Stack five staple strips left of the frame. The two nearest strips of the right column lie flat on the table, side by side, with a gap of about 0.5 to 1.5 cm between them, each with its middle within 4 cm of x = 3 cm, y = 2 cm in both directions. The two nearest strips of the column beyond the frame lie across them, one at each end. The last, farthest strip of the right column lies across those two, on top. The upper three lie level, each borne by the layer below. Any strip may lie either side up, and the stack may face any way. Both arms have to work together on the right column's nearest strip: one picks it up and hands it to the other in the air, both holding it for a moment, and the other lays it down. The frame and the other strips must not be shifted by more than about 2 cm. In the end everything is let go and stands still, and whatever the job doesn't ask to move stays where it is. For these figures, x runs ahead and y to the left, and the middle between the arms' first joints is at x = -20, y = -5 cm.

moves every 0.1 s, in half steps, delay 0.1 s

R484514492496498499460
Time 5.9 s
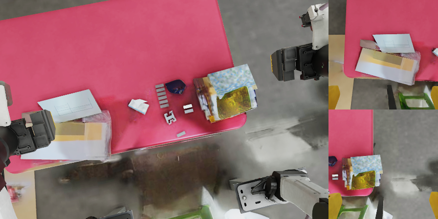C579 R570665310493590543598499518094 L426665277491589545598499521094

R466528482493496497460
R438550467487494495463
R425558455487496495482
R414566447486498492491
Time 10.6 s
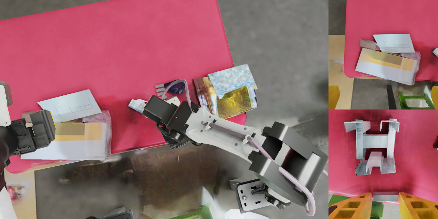C579 R511739277504600498591498542026 L426665277491589544598499521094

R501500503501500498495
R501500503501500498495
R501500503501500498495
R490474509505500504505 L514506503510504495460
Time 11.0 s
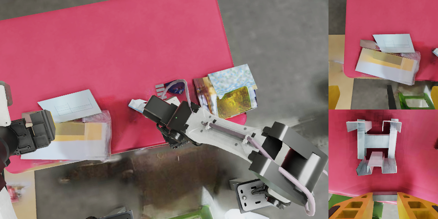C579 R511739277504600498590498543024 L426665277491589544598499521094

R478446517509500510500 L528514505520510493460
R480428518508506518500 L556522509536520484460
R485418516506512524500 L578522509547530478467
R492418510498526542500 L599528511554540472478
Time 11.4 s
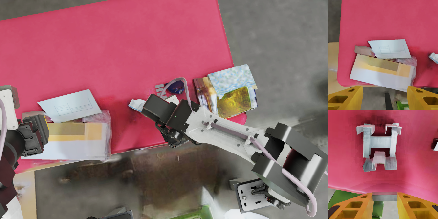C579 R510736277503600498590498543024 L429669278495583555598495517036

R491426507492538559500 L609532513556548468493
R494434500485544570500 L616534511552554467500
R490438492478542573500 L619532510550558466500
R485434490474536578500 L619532510549562468500
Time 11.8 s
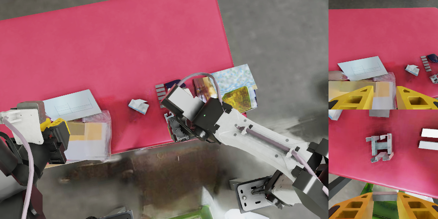C579 R509727279475597500593524528024 L442676280516562577598483494022

R480430490470532581500 L621532505547566467500
R477426489469524584500 L621532498545570468500
R475424486468518586500 L621532494540572469500
R474430483463508584500 L620534491535574471500
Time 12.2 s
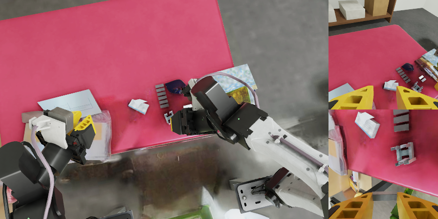C579 R506719282437578501578562510024 L457682284545535582589482459022

R473438481459500583500 L617538486530574473500
R471432482461486583500 L614550485523576475500
R474430479461476582500 L608554482517576479500
R475424482468462571500 L601556479509572482500
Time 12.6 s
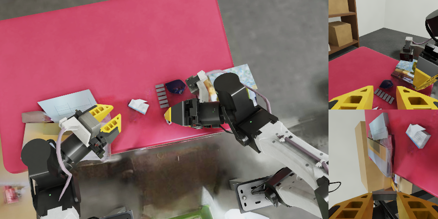C579 R499709286408540498540592505024 L474686286575509566566495425022

R479424483471452557500 L592556478505568487500
R489446479473452537500 L573542477503558493500
R496462477475456520500 L557536482497548497500
R504474480479470509500 L533510487501532498500
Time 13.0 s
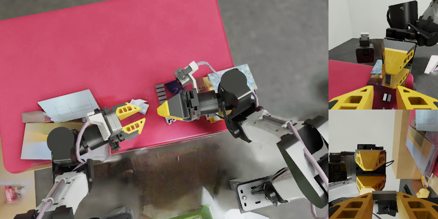C579 R495700286403508479507600505024 L487695284592501539539499408022

R507478488486482503500 L519492497504520500500
R507482494493490502500 L509488499503512499500
R506480500499494502500 L508488501503508499500
R505482504 L506488502503506499500
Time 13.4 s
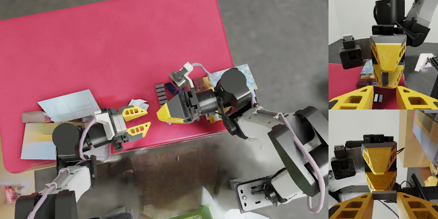C579 R495699283405504469505600497024 L489697283595500531531499405022

R504480506 L506488502503506499500
R503482503 L505492504
R502486501 L504496501
R502488501
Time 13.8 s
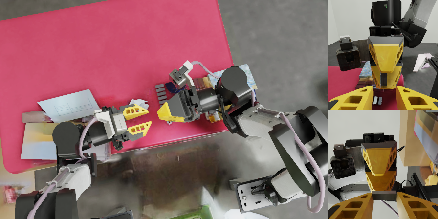C579 R495698284405504468505600497024 L490696283596499529529500404022

R502488501
R500492500
R500496500
hold
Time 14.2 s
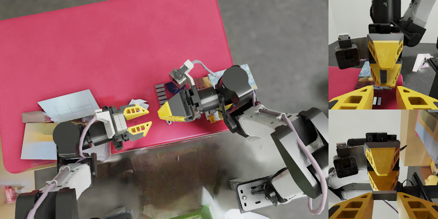C579 R495697284405503468504600498024 L490696283596499528528500404022

hold
L509500506
L514502508
L515504510
L513504511
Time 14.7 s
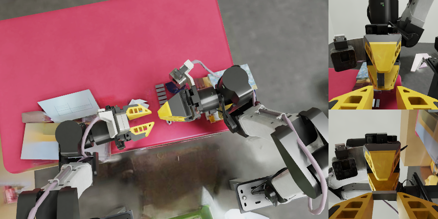C579 R495697284405503468504600498024 L492696283597499526526499403022

L512502513
L509500514502494501500
L509500514502494501500
L507502514502494501500
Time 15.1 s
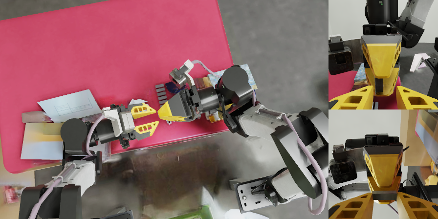C579 R495697284405503468504600498024 L494696283597499525525500403022

L506504511500494500500
L502504512500494500500
L498500510502494501500
L499500508502494501500
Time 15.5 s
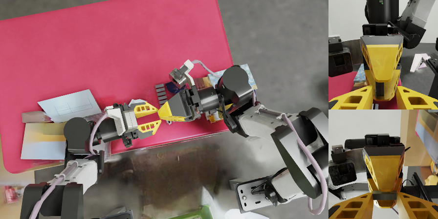C579 R495697284405503468504600498024 L496696284597499525525499403022

L497500507502494501500
L497500507
L498500506
hold
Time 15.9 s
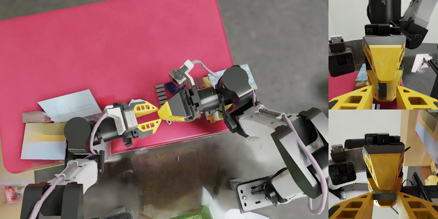C579 R495697284405503468504600498024 L496696285596499527527500404022

hold
hold
L501500498502500501484
L501498498500500500484
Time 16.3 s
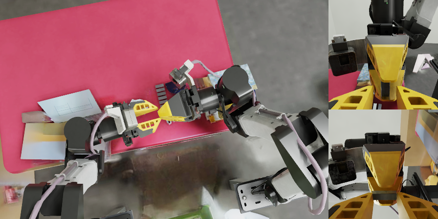C579 R495697284405503468504600498024 L495696285596499528528500404017

L501498498500500500493
hold
hold
hold
